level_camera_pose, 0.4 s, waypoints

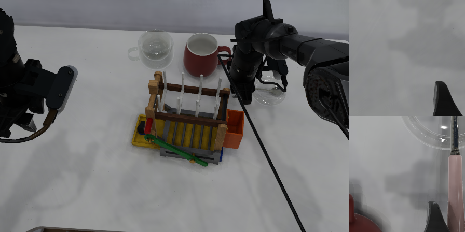R 154 644 491, 1 98 18, 7 18 -98, 34. L -255 505 315, -5 100 0, -14 0 -99, 29. Camera 694, 0 84 54, 100 0 0
R538661373501598518507518402034 L436626329495600500486500401029

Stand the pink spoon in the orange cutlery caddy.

R539661373500598520506520402034 L436626329495600500486500401030
